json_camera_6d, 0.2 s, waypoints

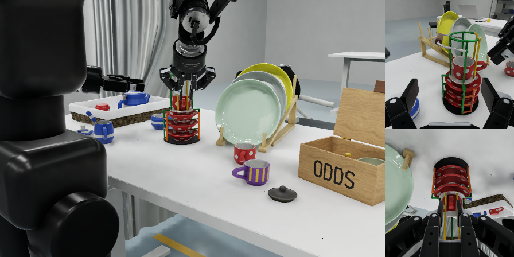R -18 -86 960, -7 58 81, -99 3 -11, 23. L -135 -119 1039, 98 9 18, 15 26 -95, 85. Camera 304, 0 -97 -26
{"right": {"position": [-0.018, -0.086, 0.960], "rotation": [0.090, 0.814, -0.574, -0.993, 0.031, -0.111], "gripper": 0.023}, "left": {"position": [-0.135, -0.119, 1.039], "rotation": [0.129, -0.963, -0.238, 0.155, 0.256, -0.954], "gripper": 0.085}}

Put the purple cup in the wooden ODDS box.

{"right": {"position": [0.000, -0.072, 0.925], "rotation": [-0.086, 0.789, -0.608, -0.996, -0.054, 0.071], "gripper": 0.024}, "left": {"position": [-0.135, -0.119, 1.039], "rotation": [0.130, -0.963, -0.237, 0.154, 0.256, -0.954], "gripper": 0.085}}
